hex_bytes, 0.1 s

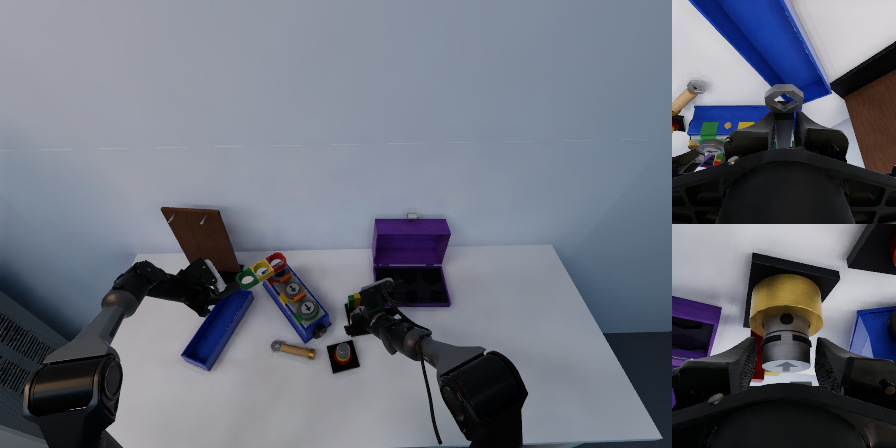R 72 851 438, -27 75 60, -91 1 -41, 46. L -315 780 449, 39 87 31, -61 -1 79, 18. Camera 916, 0 74 67, 100 0 0

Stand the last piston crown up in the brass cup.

7F98107FE7E67C2809895800800800800800800FFF
